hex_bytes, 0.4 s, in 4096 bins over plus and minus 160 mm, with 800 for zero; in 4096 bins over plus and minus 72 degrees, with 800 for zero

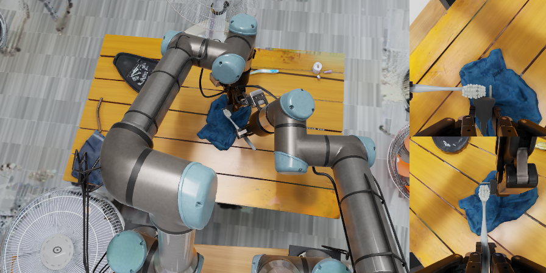R 50 1051 316, -37 93 6, 85 31 43, 11. L 19 1089 425, -8 93 -37, -51 27 81, 26. Camera 1207, -7 96 28, 100 7 0

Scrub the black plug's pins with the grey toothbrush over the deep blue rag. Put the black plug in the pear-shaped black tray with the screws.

7DF7C595992485D8AEFFF82B7E878679F5FE81DFEC
